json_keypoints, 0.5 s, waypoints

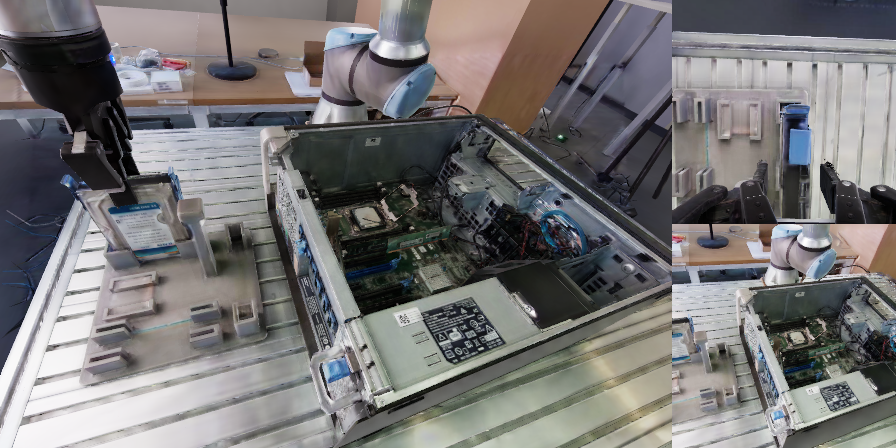R 337 -412 154, 0 -1 -100, -100 -3 0, 46. Camera 687 -272 416, -64 29 -72, 29 95 12
{"arm": {"points": [337.8, -411.8, 274.0, 370.6, -411.4, 153.9, 304.2, -413.5, 154.2]}}

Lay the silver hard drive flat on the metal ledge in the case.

{"arm": {"points": [337.6, -411.3, 258.9, 368.0, -411.0, 138.7, 306.4, -412.9, 139.0]}}
